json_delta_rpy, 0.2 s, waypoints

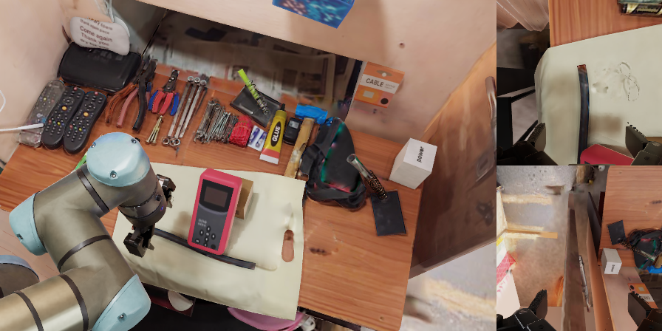R 371 -355 434, 49 2 -87, -3 100 1, 87. L 300 264 90, -1 0 -100, 100 -3 -1, 87. Camera 131 18 909, 39 13 -91, 31 -95 0

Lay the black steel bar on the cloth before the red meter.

{"done": true}
